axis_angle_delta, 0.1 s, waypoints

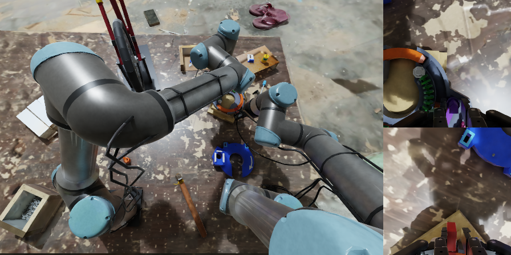R 408 -242 86, 23 11 -97, -43 90 0, 24. L 556 -123 96, -8 2 -100, 39 92 -1, 25. Camera 82 12 780, 36 -3 -93, -1 -100 2

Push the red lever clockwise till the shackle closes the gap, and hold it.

right position: 0.2 -0.5 0.0; rotation: 0.00 -0.04 1.00 2.4
left position: 0.0 0.0 0.0; rotation: -0.43 -0.04 0.90 0.6; gripper: 2.6
